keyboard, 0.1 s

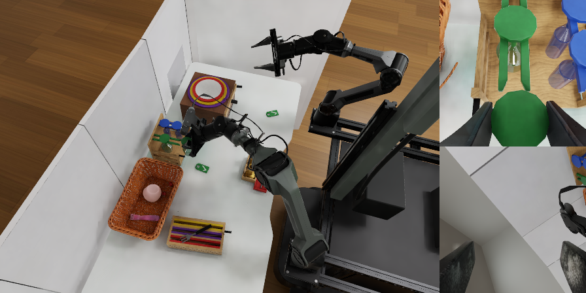R 129 727 815, -98 17 -10, 20 81 -55, 67. L -129 974 615, -64 75 18, 23 -4 97, 43. Camera 1107, 0 85 52, 100 0 0

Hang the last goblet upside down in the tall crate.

L> x43
